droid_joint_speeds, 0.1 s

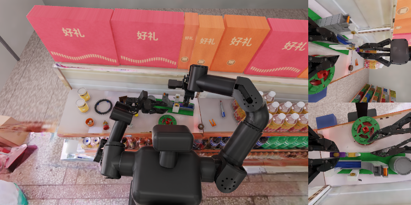R joints -142 -23 130 -105 -80 54 45, 432 -114 124, 0 1 -100, 100 -9 0, 15. L joints -14 20 -9 -128 3 48 -72, 416 5 89, 16 -92 -34, -98 -17 0, 32. Camera -167 46 1088, 53 3 -85, 8 -100 1

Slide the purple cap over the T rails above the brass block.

[0.02, 0.06, -0.03, 0.05, -0.02, 0.01, 0.00, 1.00, 0.00, 0.00, 0.00, 0.00, 0.00, 0.00, 0.00, 0.70]
